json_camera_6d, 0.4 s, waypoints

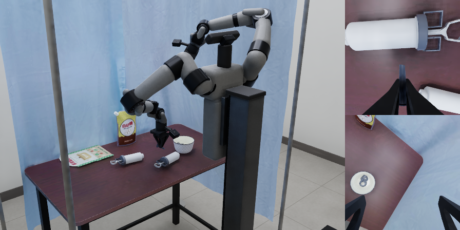R 69 -276 1990, -35 65 68, 28 -62 74, 89. L -60 158 1932, -2 94 34, -65 24 -72, 8. Camera 907, 0 -94 -34
{"right": {"position": [0.069, -0.276, 1.990], "rotation": [-0.893, -0.449, -0.037, 0.280, -0.615, 0.737], "gripper": 0.089}, "left": {"position": [-0.060, 0.158, 1.932], "rotation": [0.759, 0.237, -0.607, -0.651, 0.244, -0.719], "gripper": 0.008}}

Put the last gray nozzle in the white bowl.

{"right": {"position": [0.069, -0.276, 1.990], "rotation": [-0.893, -0.449, -0.037, 0.280, -0.615, 0.737], "gripper": 0.089}, "left": {"position": [0.049, 0.101, 2.044], "rotation": [0.852, 0.181, -0.492, -0.524, 0.297, -0.798], "gripper": 0.000}}
